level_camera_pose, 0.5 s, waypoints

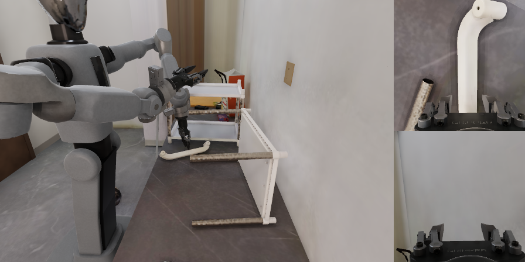R 12 129 880, 61 -24 76, 79 15 -59, 58. L -59 586 1096, 12 99 0, -42 6 91, 48. Camera 646, 0 41 91, 100 0 0
R503532470561476576579515441058 L485647524512599500458506591048

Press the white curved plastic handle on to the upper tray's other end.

L486656524512599500458505591048
